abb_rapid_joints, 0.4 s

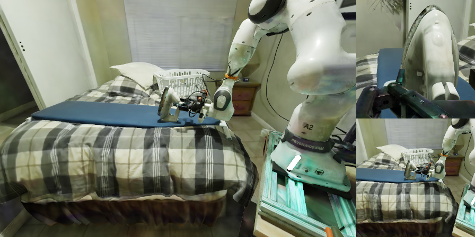R joints -47 41 19 -135 136 97 -5, 616 -109 178, 98 19 8, 19 -98 2, 88. Camera 150 585 493, 48 -74 -46, -84 -55 1
MoveAbsJ [-46.8,41.0,19.2,-134.7,135.8,96.7,-5.4], vmax, fine, tool0;
g_MoveTo 87.9;

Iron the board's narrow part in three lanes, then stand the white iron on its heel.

MoveAbsJ [-46.8,41.1,19.4,-134.6,135.8,96.4,-5.2], vmax, fine, tool0;
g_MoveTo 88.2;
